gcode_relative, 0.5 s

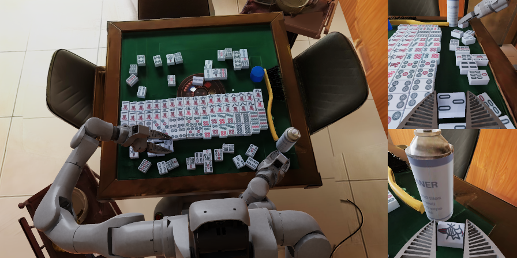R 312 -345 31, 55 -57 -61, -72 -69 -1, 49. L 394 142 65, -3 -79 -62, -100 3 1, 50. Camera -36 54 1284, 38 -2 -93, -7 -100 -1

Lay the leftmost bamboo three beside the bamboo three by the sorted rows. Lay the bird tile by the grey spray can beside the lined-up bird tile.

T1 G91 G1 X0.0 Y0.0 Z0.0 A0.0 B0.0 C0.0 S36.5
T2 G91 G1 X0.1 Y0.5 Z-10.1 A0.0 B0.1 C0.0 S36.8
